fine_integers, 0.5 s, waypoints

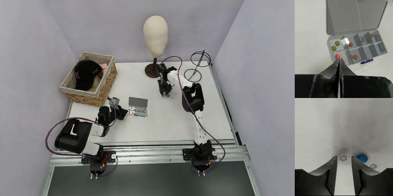R 436 -126 19, 17 2 -98, 14 -99 0, 26. L 289 149 40, 74 -59 -32, -48 -80 36, 0. Camera -170 16 945, 53 -1 -85, -3 -100 0
43577,-12582,1944,-31126,-2167,-2747,2559,28909,14873,3987,21409,-3000,13363,0

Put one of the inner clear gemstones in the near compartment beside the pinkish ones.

43416,-12614,1492,-31160,-2188,-2565,2229,27846,15056,2554,21860,-2895,12533,0
